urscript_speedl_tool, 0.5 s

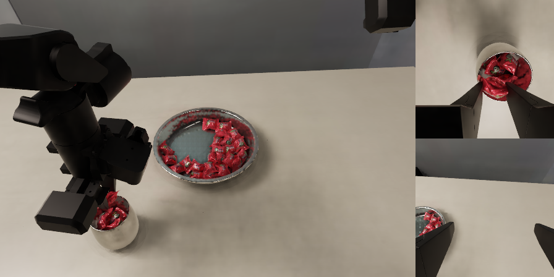R 262 155 381, -8 63 77, 99 1 10, 86. L -172 369 248, 0 100 0, -14 0 -99, 22. Camera 464, -2 70 71, 100 3 0

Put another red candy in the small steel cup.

speedl(in_tool([0.000, 0.000, 0.000, 0.00, 0.00, 0.00]), a=5) # right
rq_move(0) # right
speedl(in_tool([0.001, 0.000, 0.006, 0.00, 0.00, 0.00]), a=5) # left
rq_move(155) # left
